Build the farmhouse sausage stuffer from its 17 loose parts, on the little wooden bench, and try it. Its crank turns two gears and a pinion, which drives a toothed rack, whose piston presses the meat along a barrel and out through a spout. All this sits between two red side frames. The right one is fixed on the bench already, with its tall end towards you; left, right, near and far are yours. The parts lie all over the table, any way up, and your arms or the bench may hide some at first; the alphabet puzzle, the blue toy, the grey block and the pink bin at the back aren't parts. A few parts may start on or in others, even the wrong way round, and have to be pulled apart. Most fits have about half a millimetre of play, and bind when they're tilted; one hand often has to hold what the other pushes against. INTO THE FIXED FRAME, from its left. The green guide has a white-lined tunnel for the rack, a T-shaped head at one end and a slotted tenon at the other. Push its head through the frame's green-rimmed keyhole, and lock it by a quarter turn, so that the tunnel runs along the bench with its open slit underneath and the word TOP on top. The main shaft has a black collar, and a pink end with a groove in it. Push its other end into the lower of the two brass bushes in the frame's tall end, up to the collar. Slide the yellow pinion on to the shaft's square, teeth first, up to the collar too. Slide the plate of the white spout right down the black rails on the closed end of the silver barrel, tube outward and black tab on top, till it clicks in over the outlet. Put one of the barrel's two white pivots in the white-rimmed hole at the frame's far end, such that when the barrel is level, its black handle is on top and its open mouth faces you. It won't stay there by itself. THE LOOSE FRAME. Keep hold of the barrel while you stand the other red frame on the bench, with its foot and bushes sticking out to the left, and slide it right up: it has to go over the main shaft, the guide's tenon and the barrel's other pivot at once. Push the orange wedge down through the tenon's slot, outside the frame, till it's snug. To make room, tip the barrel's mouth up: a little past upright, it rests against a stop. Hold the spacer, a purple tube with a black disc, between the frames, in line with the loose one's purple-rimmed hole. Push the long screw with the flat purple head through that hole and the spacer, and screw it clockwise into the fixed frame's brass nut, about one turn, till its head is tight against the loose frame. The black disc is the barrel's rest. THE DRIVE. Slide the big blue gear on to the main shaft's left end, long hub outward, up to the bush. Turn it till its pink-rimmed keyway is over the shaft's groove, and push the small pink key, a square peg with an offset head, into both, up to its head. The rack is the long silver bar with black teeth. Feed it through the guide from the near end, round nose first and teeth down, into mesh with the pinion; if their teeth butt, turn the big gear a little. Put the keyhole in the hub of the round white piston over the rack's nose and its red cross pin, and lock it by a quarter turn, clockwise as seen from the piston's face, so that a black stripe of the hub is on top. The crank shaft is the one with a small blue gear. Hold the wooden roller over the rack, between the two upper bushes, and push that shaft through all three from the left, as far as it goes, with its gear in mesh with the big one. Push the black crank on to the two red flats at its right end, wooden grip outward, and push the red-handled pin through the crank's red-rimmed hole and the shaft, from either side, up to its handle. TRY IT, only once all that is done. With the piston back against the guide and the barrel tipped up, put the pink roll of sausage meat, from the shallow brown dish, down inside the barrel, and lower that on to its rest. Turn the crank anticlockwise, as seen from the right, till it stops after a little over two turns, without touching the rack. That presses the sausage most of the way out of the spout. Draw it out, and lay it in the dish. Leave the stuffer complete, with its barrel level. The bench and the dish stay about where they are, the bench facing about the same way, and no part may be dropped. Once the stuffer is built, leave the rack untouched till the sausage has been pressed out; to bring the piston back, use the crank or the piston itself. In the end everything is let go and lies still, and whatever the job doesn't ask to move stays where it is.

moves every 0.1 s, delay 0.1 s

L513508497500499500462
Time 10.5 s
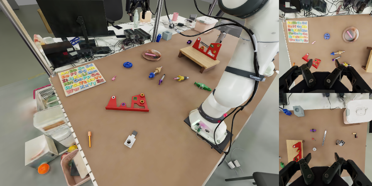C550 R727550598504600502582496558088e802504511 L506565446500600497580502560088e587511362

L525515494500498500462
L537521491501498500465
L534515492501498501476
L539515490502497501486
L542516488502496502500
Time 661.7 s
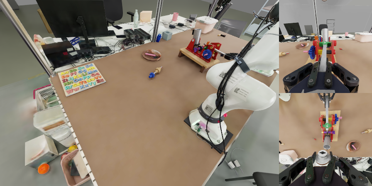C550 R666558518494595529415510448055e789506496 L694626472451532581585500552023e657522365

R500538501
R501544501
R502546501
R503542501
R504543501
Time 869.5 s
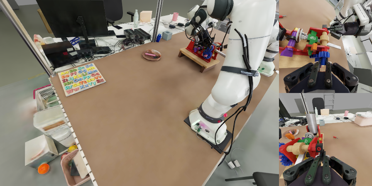C550 R703623499459562567585500552009e810501492 L664618477569571485544443431020e598518381

R494500496500497500491 L510500506
R494500496500499500491 L510500506
R495500497 L508500505
R497500498 L507500504
R498500499 L505500503
R500500500 L503500501
L503500501
L503500501
L503500501
L503500501
L503500501
L503500501
L503500501
L503500501
L503500501
L503500501
L503500501
L503500501
L503500501
R500500500499499500514 L503500501
R500500500499499500513 L503500501
R500500500499499500513 L503500501
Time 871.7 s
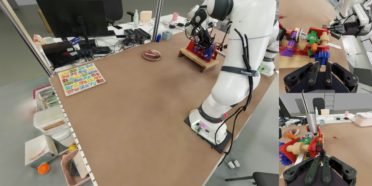C550 R702623498458561567585500553013e810501492 L664618477569571485544443431020e598518381

R502500502500500500505 L503500501
R503500503 L503500501
R503500503 L503500501
R503500503 L503500501
R503500503 L503500501
R503500503 L503500501
R503500503 L503500501
R503500502 L503500501
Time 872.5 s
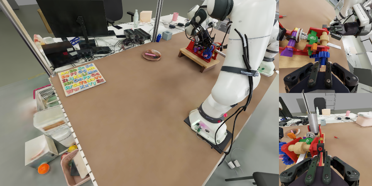C550 R702623498457562566584500554022e810501492 L664618477569571485544443431020e598518381

R503500501 L503500501
R503499501 L503500501
R509490491 L503500501
R514481481 L503500501
R519470476498504500517 L503500501
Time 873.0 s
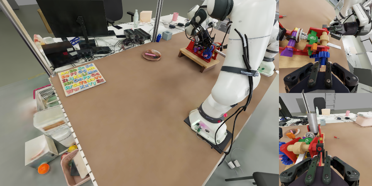C550 R702623498458562566584500554022e811501492 L664618477569571485544443431020e598518381

R522461476497507500517 L503500501
R516460490494512499515 L503500501
R509461503491517499506 L503500501
R502466513489520498500 L503500501
R498471518487522498500 L503500501
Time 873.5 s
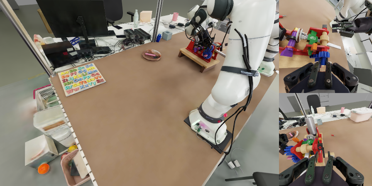C550 R707612493465568565591506542039e820500494 L664618477569571485544443431020e598518381

R495477520487523498500 L503500501
R494481521487523498500 L503500501
R494485520488523499500 L503500501
R493488519488523499500 L503500501
R492491519488524499500 L503500501
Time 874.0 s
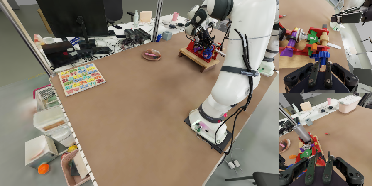C550 R705603502482579559598513513040e821500496 L664618477569571485544443431020e598518381

R491494518488525499500 L503500501
R489497518488525499500 L503500501
R488500518489526500500 L503500501
R488501519489527501500 L503500501
R488502520490527501500 L503500501
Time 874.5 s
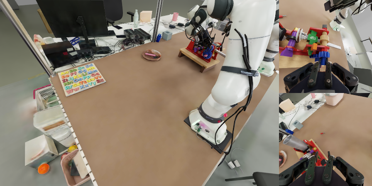C550 R702600511495587549597516483040e818501497 L664618477569571485544443431020e598518381

R488503521490527501500 L503500501
R488503522490527501500 L503500501
R487503524490528502500 L503500501
R487504525491528502500 L503500501
R486505526491528503500 L503500501
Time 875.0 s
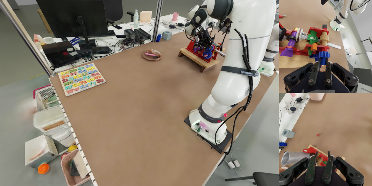C550 R698600523503593536586516451040e812501498 L664618477569571485544443431020e598518381

R485506527492528503500 L503500501
R484508528492528503500 L503500501
R483510529492527504500 L503500501
R482517530493527504500 L503500501
R481524531493527505500 L503500501
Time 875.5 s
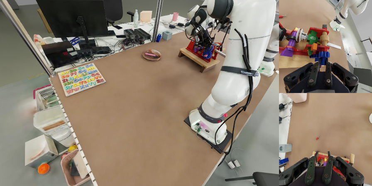C550 R696601537507596525564515425040e805502499 L664618477569571485544443431020e598518381

R484522521495520504500 L503500501
R485527519495518503500 L503500501
R485531518496518504500 L503500501
R485532518496518504500 L503500501
R486537520496518504500 L503500501
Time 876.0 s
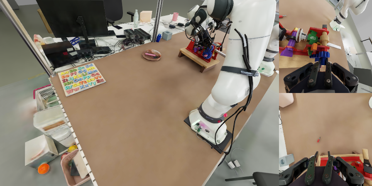C550 R693609549506598518543514411040e798504501 L664618477569571485544443431020e598518381

R487541520496517503500 L503500501
R487544521496517503500 L503500501
R489535513497513502500 L503500501
R489536512498512502500 L503500501
R489538511498512503500 L503500501
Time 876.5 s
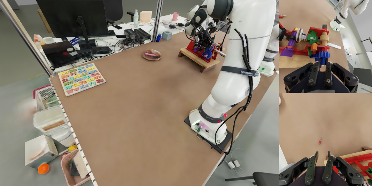C550 R692622558504599514527512404040e790507504 L664618477569571485544443431020e598518381

R489543514498513503500 L503500501
R491536510498510502500 L503500501
R493539511498510502500 L503500501
R492541511498511502500 L503500501
R492543512498512502500 L503500501
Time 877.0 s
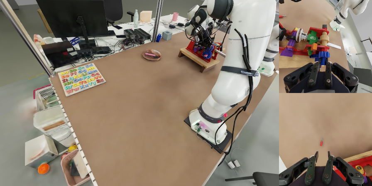C550 R691633565502599513515512402040e782511506 L664618477569571485544443431020e598518381

R492537509498510502500 L503500501
R492535508498509502500 L503500501
R491530507498508501500e474517499 L503500501
R491527505498508501500e475517498 L503500501
R490524504499506501500 L503500501
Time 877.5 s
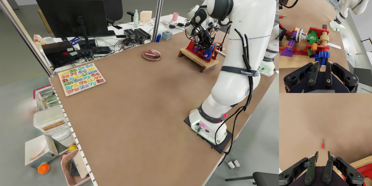C550 R691645571501599511504511401040e776515508 L664618477569571485544443431020e598518381

R489522501499504501500 L503500501
R490519500 L503500501
R491517499499502500500 L503500501
R491516499499502500500 L503500501
R492516499 L503500501
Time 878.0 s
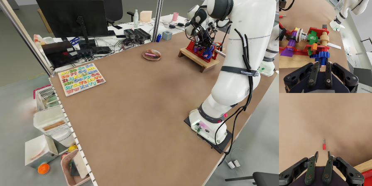C550 R691650573500599511499511401040e771518509 L664618477569571485544443431020e598518381

R492516499499502501500 L503500501
R493514498 L503500501
R493511497e488509496 L503500501
R494509496e489508495 L503500501
R493508495 L503500501
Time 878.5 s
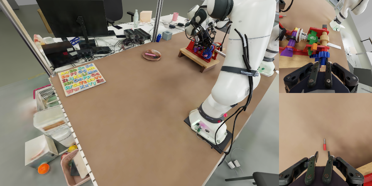C550 R690652575499599511497511401040e770519509 L664618477569571485544443431020e598518381

R492507494 L503500501
R492507493 L503500501
R493507493 L503500501
R493508493 L503500501
R493508493 L503500501
R493508493 L503500501
R493508493 L503500501
R493507493 L503500501
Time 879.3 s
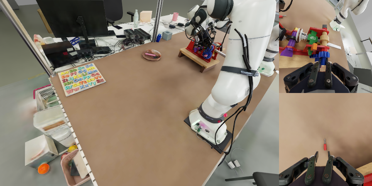C550 R690652575499599511496511401040e769520508 L664618477569571485544443431020e598518381

R494507494 L503500501
R496505497 L503500501
R498503499 L503500501
L503500501
L503500501
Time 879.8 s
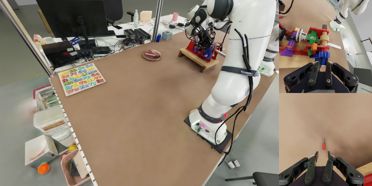C550 R689654574499599511497511401040e768521508 L664618477569571485544443431020e598518381

R499501498 L503500501
R499501498 L503500501
R500501498 L503500501
L503500501
L503500501
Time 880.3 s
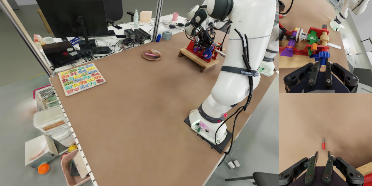C550 R688654574499599511497511401040e767521508 L664618477569571485544443431020e598518381

L503500501
L503500501
R501510501 L503500501
R502519502 L503500501
R502525504 L503500501
R501523505 L503500501
R499520505 L503500501
R497517504 L503500501
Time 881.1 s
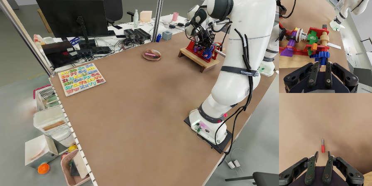C550 R690660574500599510497510401040e764524508 L664618477569571485544443431020e598518381

R496514503 L503500501
R496512502 L503500501
R496511502 L503500501
R496508502 L503500501
R496508502 L503500501
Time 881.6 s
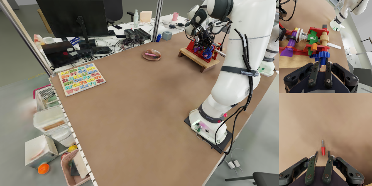C550 R690665575501599511497511401040e762526508 L664618477569571485544443431020e598518381

R496509501 L503500501
R497508501 L503500501
R497506501 L503500501
R497504501 L503500501
R497502500 L503500501
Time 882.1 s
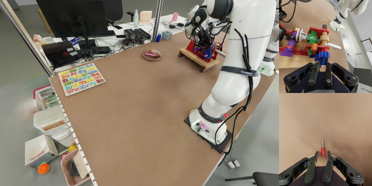C550 R690667575501599511497511401040e761528509 L664618477569571485544443431020e598518381

R497501500 L503500501
R497501500 L503500501
R497501500 L503500501
R497501500 L503500501
R498501500 L503500501
L503500501
L503500501
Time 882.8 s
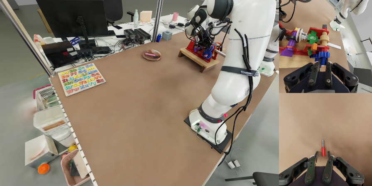C550 R689668575500599510497510401040e761528510 L664618477569571485544443431020e598518381

L503500501
L503500501
L503500501
L503500501
L503500501
L503500501
L503500501
L503500501
L503500501
L503500501
L503500501
L503500501
L503500501
L503500501
L503500501
L503500501
L503500501
L503500501
L503500501
L503500501
L503500501
L503500501
L503500501
L503500501
L503500501
L503500501
L503500501
R501500500500500499461 L503500501
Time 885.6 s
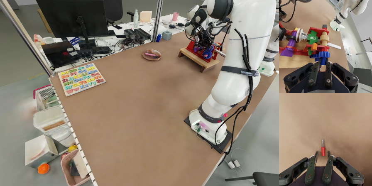C550 R689668575499599510497510401040e761528510 L664618477569571485544443431020e598518381

R501500500500500499461 L503500501
R501500500500500499463 L503500501
R501501503500500499473 L503500501
R501501506501500499482 L503500501
R501500506501501499488 L503500501
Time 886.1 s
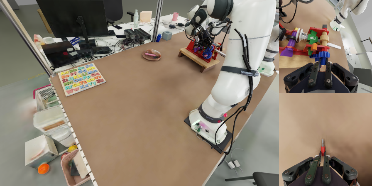C550 R689668574499600510498510401012e761528510 L664618477569571485544443431020e598518381

R501500506501501499488 L503500501
R501500506501501499488 L503500501
R500500506 L503500501
R500500506 L503500501
R500500506 L503500501
R500500506 L503500501
R500500506 L503500501
R500500506 L503500501
R500500506 L503500501
R500500505 L503500501
R499500503 L503500501
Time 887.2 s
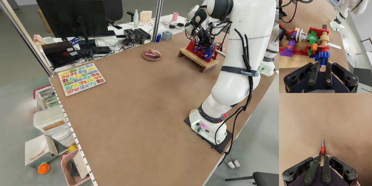C550 R690668575500599511498511401012e761528510 L664618477569571485544443431020e598518381

R497500501 L503500501
R497500501 L503500501
R497500500 L503500501
R497500500 L503500501
R497500500 L503500501
R497500500 L503500501
R497500500 L503500501
R497500500 L503500501
R497500500 L503500501
R497500500 L503500501
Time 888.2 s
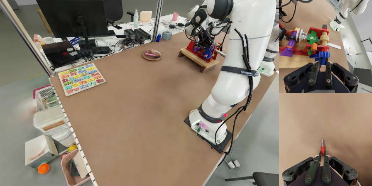C550 R690668575500599511497511401012e761528510 L664618477569571485544443431020e598518381

R497500501 L503500501
R498500501 L503500501
L503500501
L503500501
L503500501
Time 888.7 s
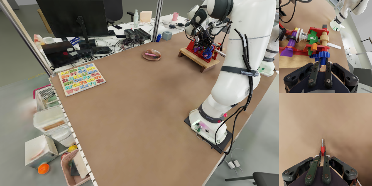C550 R689668575500599511497511401012e761528510 L664618477569571485544443431020e598518381

R500498500 L503500501
R500496500 L503500501
R500492500 L503500501
R500488500 L503500501
R500484500 L503500501
R501480499 L503500501
R502482497 L503500501
R502484496 L503500501
R503488495 L503500501
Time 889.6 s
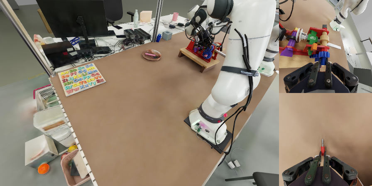C550 R688665576501599512497512401012e761528509 L664618477569571485544443431020e598518381

R503490495 L503500501
R504491496 L503500501
R504491496 L503500501
R504491496 L503500501
R503491496 L503500501
R503491496 L503500501
R504491496 L503500501
R504492496 L503500501
R504493496 L503500501
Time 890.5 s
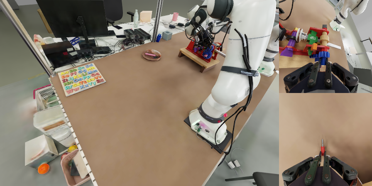C550 R688664576500599512497512401012e762527509 L664618477569571485544443431020e598518381

R504494496 L503500501
R504494496 L503500501
R504495496 L503500501
R504496496 L503500501
R503498497 L503500501
R501499498 L503500501
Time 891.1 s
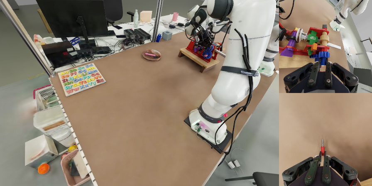C550 R689662576500599511497511401012e763526509 L664618477569571485544443431020e598518381

L503500501
L503500501
L503500501
L503500501
R499491500 L503500501
R499481500 L503500501
R500459500499499501490 L503500501
R500441500498498501490 L503500501
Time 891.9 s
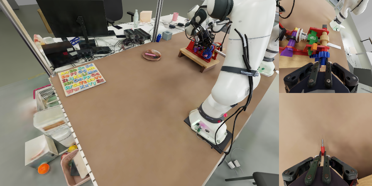C550 R689660575500599511498511401012e765523508 L664618477569571485544443431020e598518381

R500426500498498501490 L503500501
R501419499497497501490 L503500501
R500418498497496502490 L503500501
R499419498497496502490 L503500501
R499422495497494502490 L503500501
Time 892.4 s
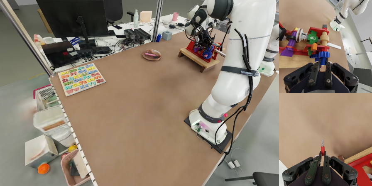C550 R690633575499600508500508400012e778513507 L664618477569571485544443431020e598518381

R499423492496491502490 L503500501
R501429482494485504490 L503500501
R502433474492480506490 L503500501
R504447466490477508490 L503500501
R503459459489475510490 L503500501
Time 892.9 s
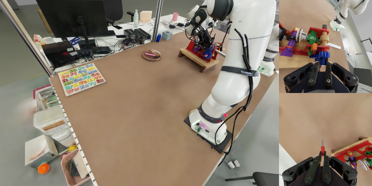C550 R692605570495600501513502401012e793506506 L664618477569571485544443431020e598518381

R503474453488475511490 L503500501
R504484450488474511490 L503500501
R505491448488474511490 L503500501
R505494448488474512490 L503500501
R505496449488474513490 L503500501
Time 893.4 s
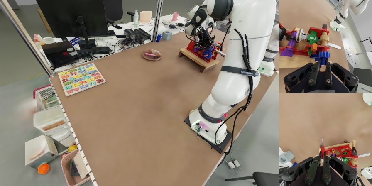C550 R695596554487598485542492410012e805503505 L664618477569571485544443431020e598518381

R505496450489475514490 L503500501
R505496451490475515490 L503500501
R506495451491475516490 L503500501
R505495451491476517490 L503500501
R505495453492477519490 L503500501
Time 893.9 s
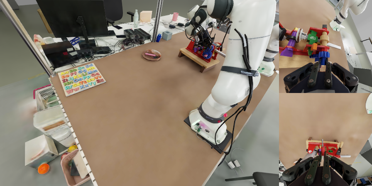C550 R698595535482593467570489429012e814501505 L664618477569571485544443431020e598518381

R504496455493478520490 L503500501
R503497457494479521490 L503500501
R501497459494480523490 L503500501
R501498460495481523490 L503500501
R500498461496482524490 L503500501
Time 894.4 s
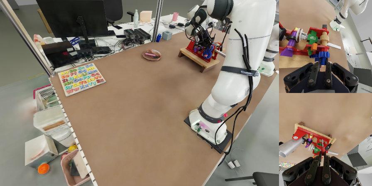C550 R703595516477585452589499454012e824501505 L664618477569571485544443431020e598518381

R500498462496482525490 L503500501
R500498463496483525490 L503500501
R500499465496483525490 L503500501
R500501467496484525490 L503500501
R499503469497484525490 L503500501
